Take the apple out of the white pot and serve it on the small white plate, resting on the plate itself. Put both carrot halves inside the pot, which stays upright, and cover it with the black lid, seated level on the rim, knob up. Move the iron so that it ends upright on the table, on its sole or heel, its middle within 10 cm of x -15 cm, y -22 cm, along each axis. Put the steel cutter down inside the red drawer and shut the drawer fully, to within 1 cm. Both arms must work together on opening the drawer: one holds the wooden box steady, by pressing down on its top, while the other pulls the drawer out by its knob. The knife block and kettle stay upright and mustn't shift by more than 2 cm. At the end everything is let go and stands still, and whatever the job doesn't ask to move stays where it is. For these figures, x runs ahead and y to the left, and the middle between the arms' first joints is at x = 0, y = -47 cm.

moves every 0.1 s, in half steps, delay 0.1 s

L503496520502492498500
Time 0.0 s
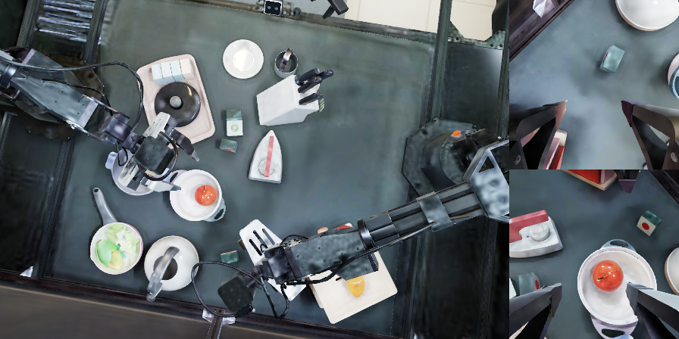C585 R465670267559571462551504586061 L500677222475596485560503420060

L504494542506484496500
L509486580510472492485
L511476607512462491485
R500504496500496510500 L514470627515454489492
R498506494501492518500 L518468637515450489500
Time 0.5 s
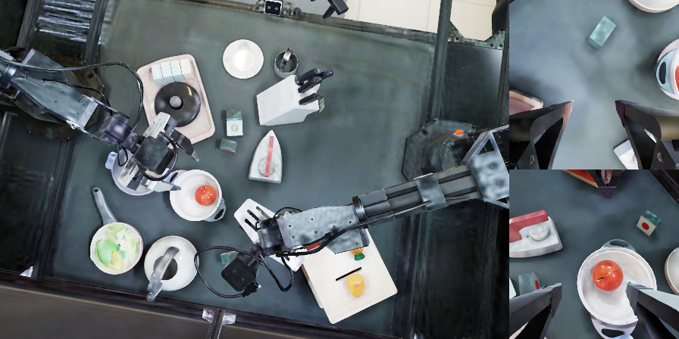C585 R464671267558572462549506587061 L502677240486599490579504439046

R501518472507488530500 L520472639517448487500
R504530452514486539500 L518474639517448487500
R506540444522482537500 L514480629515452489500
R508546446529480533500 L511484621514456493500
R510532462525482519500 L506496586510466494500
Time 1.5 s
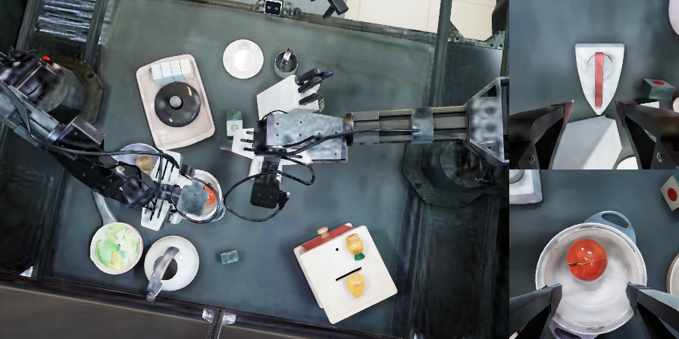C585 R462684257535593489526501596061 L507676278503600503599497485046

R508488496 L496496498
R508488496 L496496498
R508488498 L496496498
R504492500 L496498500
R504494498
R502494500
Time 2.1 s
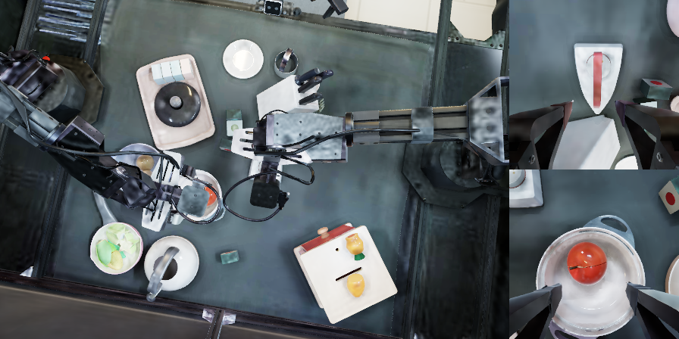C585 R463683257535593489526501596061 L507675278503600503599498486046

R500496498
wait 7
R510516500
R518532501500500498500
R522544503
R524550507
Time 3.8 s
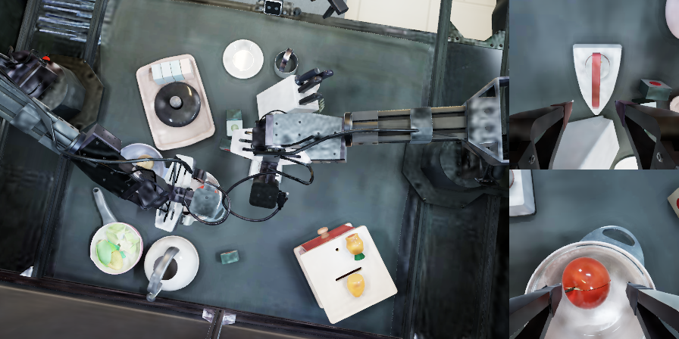C585 R468691255537592488527502596061 L506677278501600503599499486046

R506516504 L504556498
R502512506502498502494 L506550498
R502510506502498502494 L506542498
R502510506 L506528498
R502510506 L506516498
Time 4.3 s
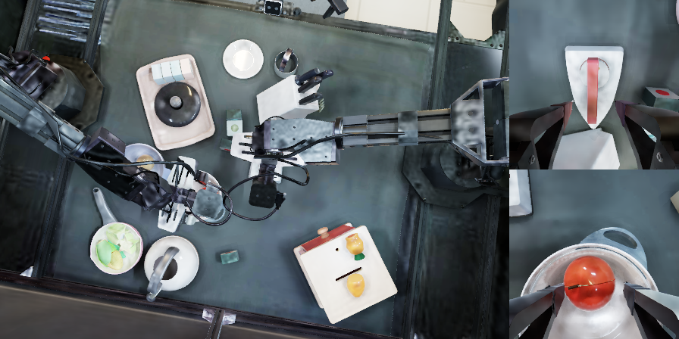C585 R469692255537592488527501596056 L505685278501600503599500486046

R502508506 L508508498
R500506504 L510508498
R500504502500500500479 L508506498500500498460
R500502502500500500479 L506504498500500498460
R500502502500500500486 L502502498500500500468
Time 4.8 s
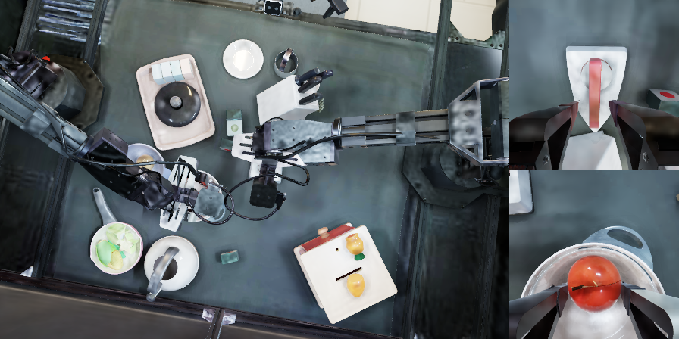C585 R469693256537592489526501596049 L506686278501600503599499486012

R498502502500500500487 L502500498500500500488
R498500500500500500487 L502500498500500500491
L502502498500500500491
L502502498500500500491
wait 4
R494478502 L508480496
R490456504 L514460493
R489422512 L551442478
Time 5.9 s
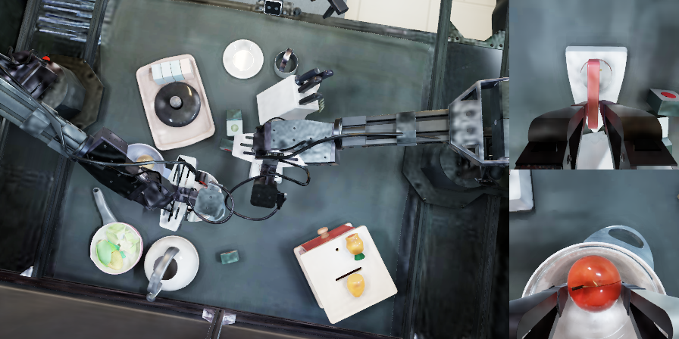C585 R468691257536593490525501597049 L507685277503600503599498487009

R491400518 L579428469
R506392552498496498490 L613438469
R522392589496492496490 L631454478
R537412626496488496490 L642472502
R544430640498488496490 L641482522
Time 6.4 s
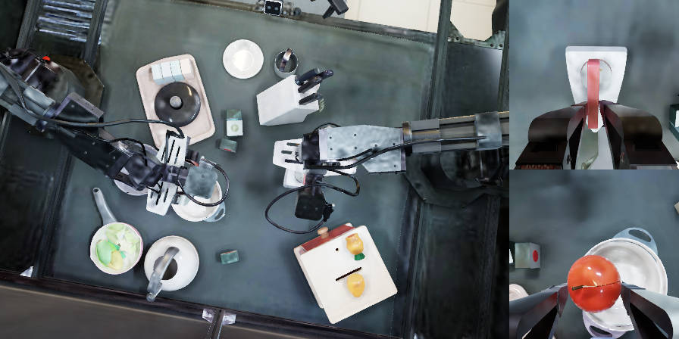C585 R469672271537593491524500597049 L532674272502600503599498488009

R544454646498488498490 L634496552
R544468648498490500490 L623506577
R546480648498490500490 L606516603
R548484648496490498490 L591524616
R552496644496490496490 L569532623502506498491
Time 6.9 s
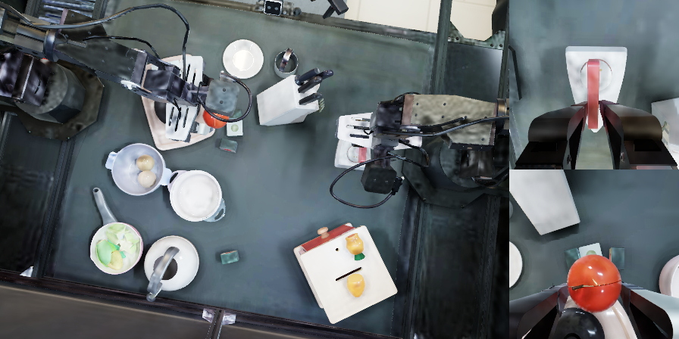C585 R478667304537593494518500598049 L558675289501600502599500489009

R552512644498488498490 L553538620502506498491
R552532640498488498490 L532542593
R552546638498490498490 L521546569
R547574612498490496490 L510544536
R540596590498490496490 L507540518
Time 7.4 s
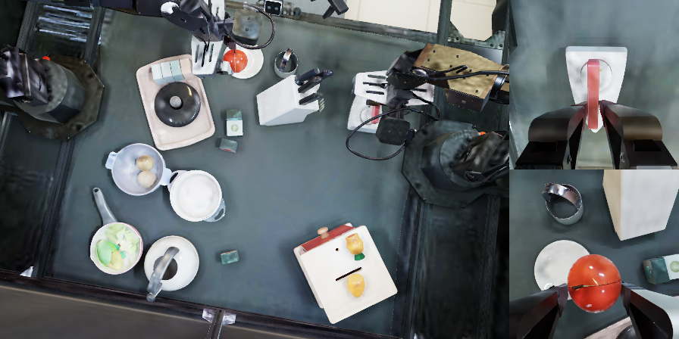C585 R487676334536593496511500599049 L565683308500600503599500487009

R530590551498494496490 L504526506
R517576525 L504514502
R508556508 L506508502
R502542502 L504508500
R502522502 L504508500
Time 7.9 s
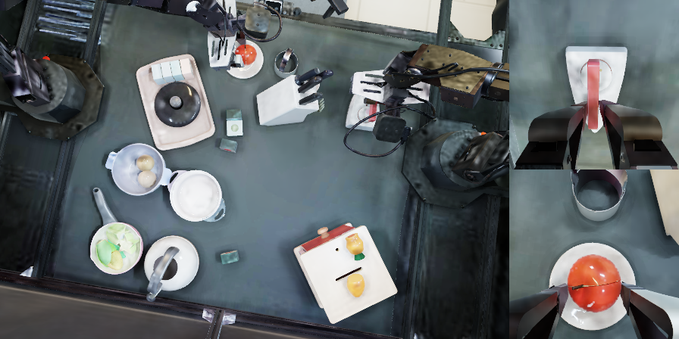C585 R491692340538592496509500600049 L565685308500600503599500487009

R502510502 L506506502
L504504502
hold
hold
hold
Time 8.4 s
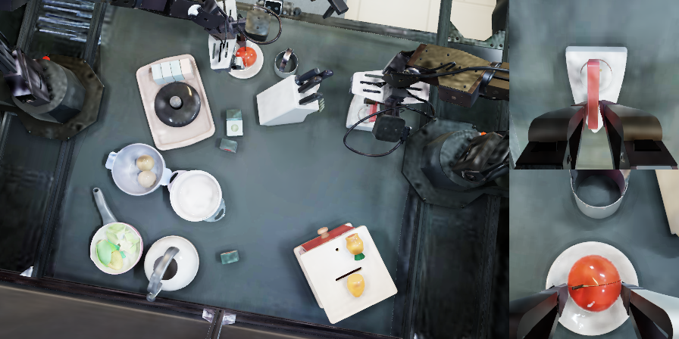C585 R491693340538592496509501600049 L565686308501600503599499487009

hold
hold
R500502502500500500514 L500500500500500500523
R500502500500500500512 L500500500500500500523
R500500500500500500509 L500500500500500500518
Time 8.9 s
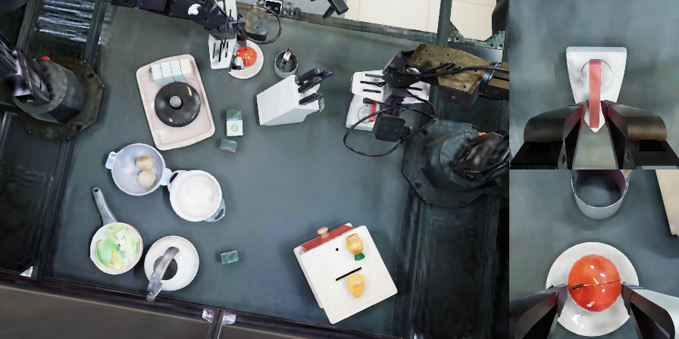C585 R491694341538592496509501600058 L565686308501600503599499487028

hold
hold
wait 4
R490480500 L500480498
R482460499 L500460498
R466422497502498506500 L493438482498494502500
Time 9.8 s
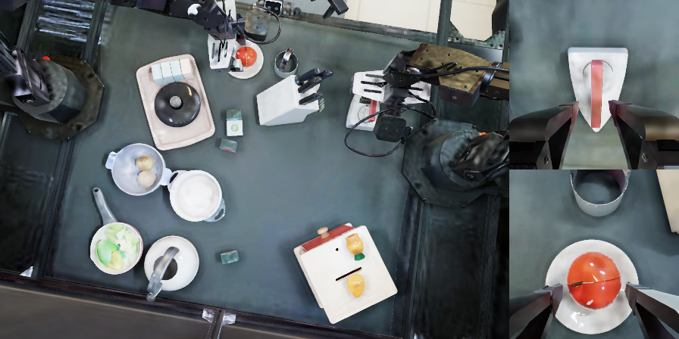C585 R490692340537593495510501600059 L566684308502600502599498487031

R452396492503498514500 L485428469496490502500
R431390471503498520500 L475428431492482502520
R418392452505500522500 L466430400490476502520
R405422426505502522500 L461436378488472501511
R396450411505502524500 L462440368488472501500
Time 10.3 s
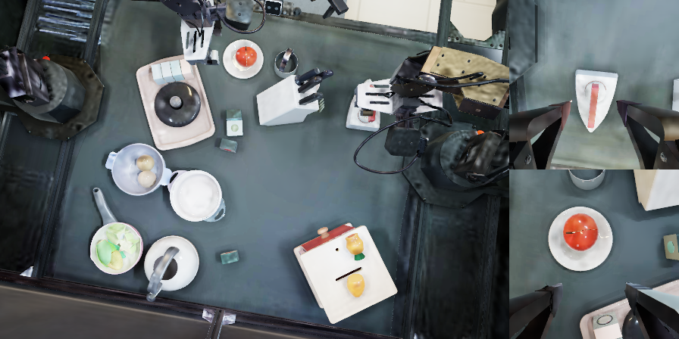C585 R473672334523597498506501600059 L562670293503600497600497500051

R392498405503502526500 L462448364486472499500
R392532405503504526500 L462450362486472501500
R413564424503502524500 L462456360486472499500
R435584441503502522500 L462460358486472499500
R462578464503502518500 L462464356486472499500
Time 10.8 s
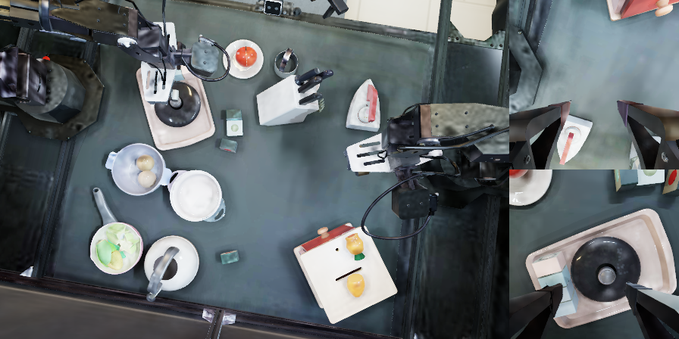C585 R452678315504600499506501600059 L554661263506599488598496522051

R479566481503502514500 L462466356486472499500
R490542492502500508500 L466474364486474501500
R494522496 L470482373486476499500
R498510498 L476492403488484501500
R498508498 L481500427490488502500
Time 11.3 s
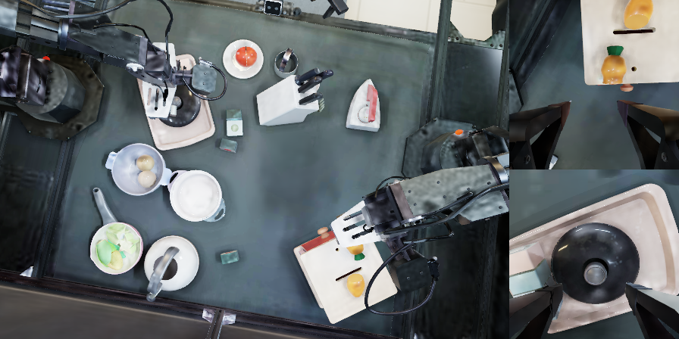C585 R450686314499600500507500600059 L548659237511598482591497541051

R498506498 L488498457494494502500
R498506498 L493494476
R498504498 L495490488
R498504498 L494490490
L496490490
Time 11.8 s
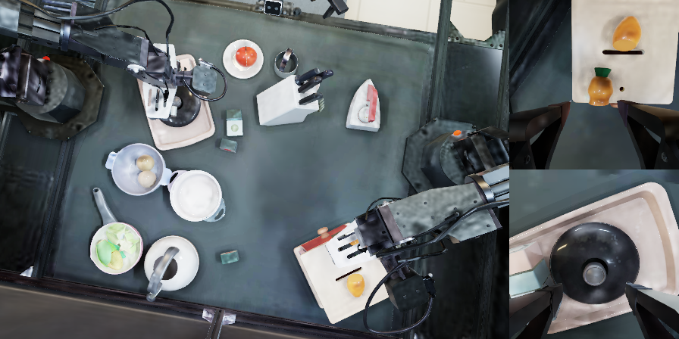C585 R450686313498600500506500600059 L547660233512597481590498543051

L496490490
L496490492
L498494494
L500496496
hold
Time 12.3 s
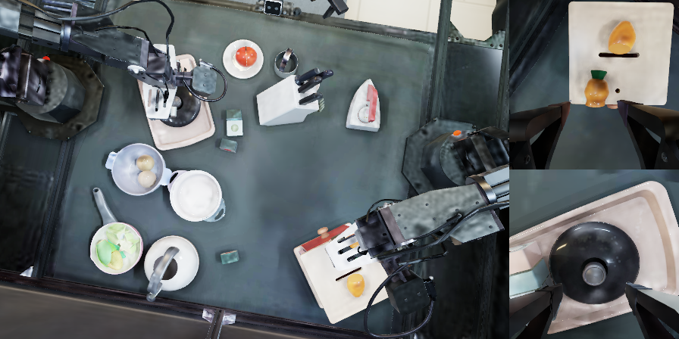C585 R449686313498600500506500600059 L546658232511597480590499543051

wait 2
L500514496
L502528494
L506540492
L510548492
L510544494
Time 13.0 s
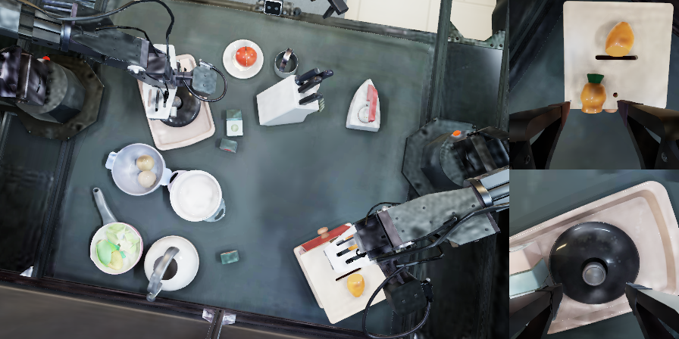C585 R449686313498600500506500600059 L546663230509597479590501543051

L510540496
L508528498
L508518500
L508512502
L508510502
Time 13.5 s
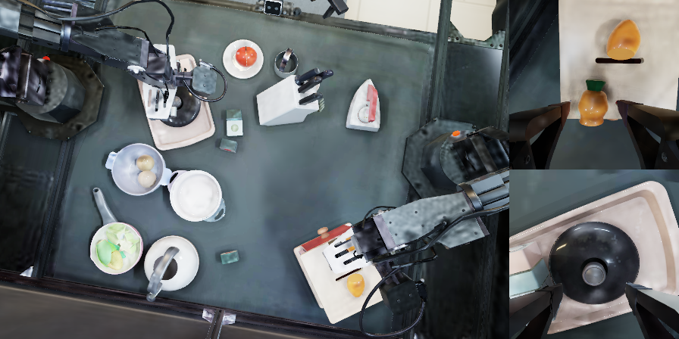C585 R449686313498600500506500600059 L546666229509597479590501543051

L506510504502500498466
L506510502500500498466
L504508504500500498479
L504506502500500498488
L504506502500500498489
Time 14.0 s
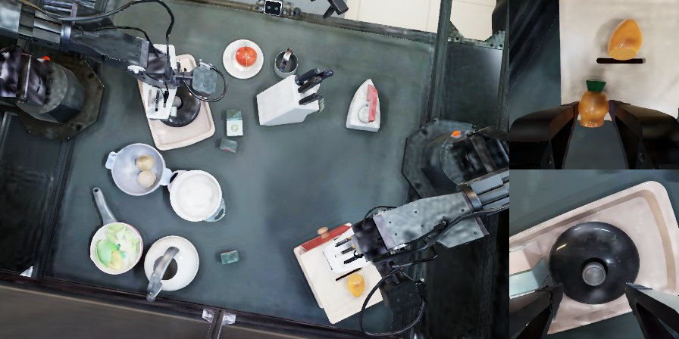C585 R449686313498600500506500600059 L546667229509597479591501542028

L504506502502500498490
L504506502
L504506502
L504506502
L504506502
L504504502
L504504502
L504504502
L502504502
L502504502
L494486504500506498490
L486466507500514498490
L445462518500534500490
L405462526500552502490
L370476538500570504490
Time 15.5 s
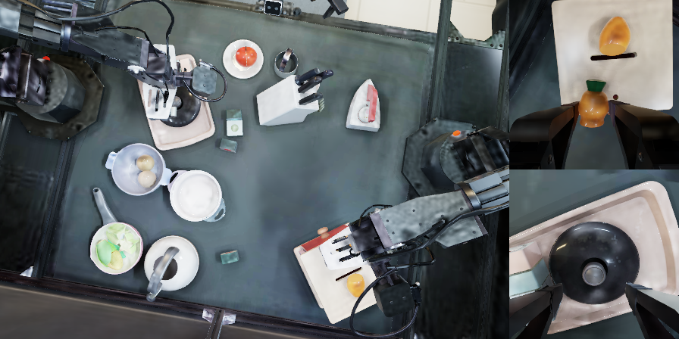C585 R449686313498600500506500600059 L541663231508597478596498526028

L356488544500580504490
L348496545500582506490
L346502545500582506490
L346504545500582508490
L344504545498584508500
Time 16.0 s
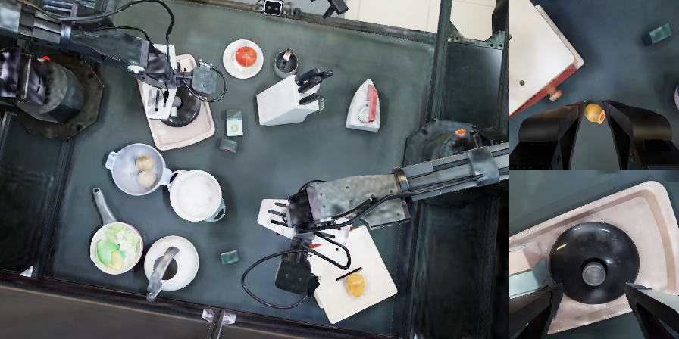C585 R449686313498600500506500600059 L511666239495598479593497463017

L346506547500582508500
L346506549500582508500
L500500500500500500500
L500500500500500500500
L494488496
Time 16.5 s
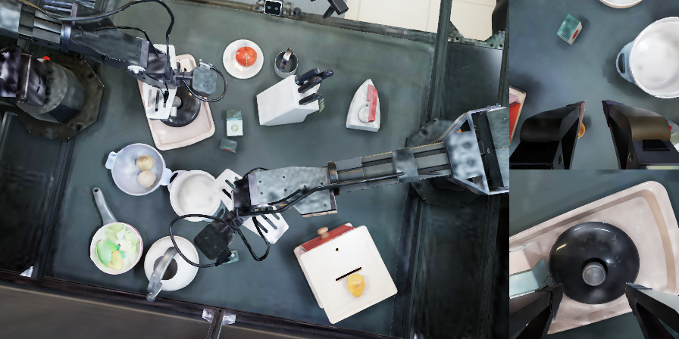C585 R449686313498600500506500600059 L496673244491598483575495434017

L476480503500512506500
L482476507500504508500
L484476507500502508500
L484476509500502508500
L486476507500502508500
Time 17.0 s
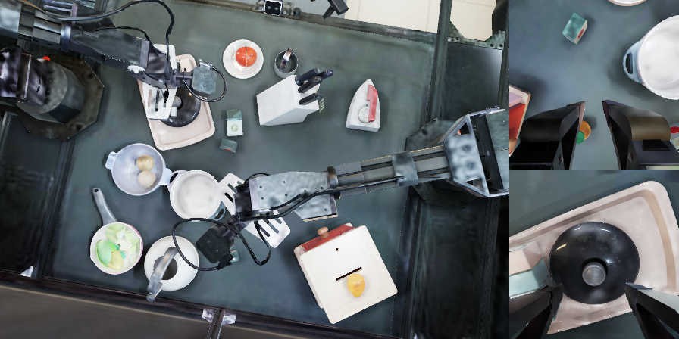C585 R449686313498600500506500600059 L494673243490598483572495431017

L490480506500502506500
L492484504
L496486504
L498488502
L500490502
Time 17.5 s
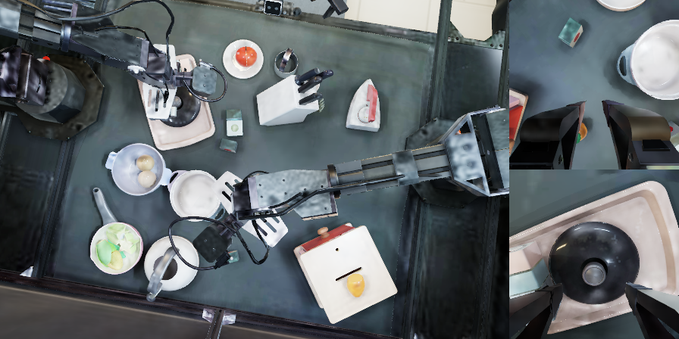C585 R449686313498600500506500600059 L493671244488598483571496430017

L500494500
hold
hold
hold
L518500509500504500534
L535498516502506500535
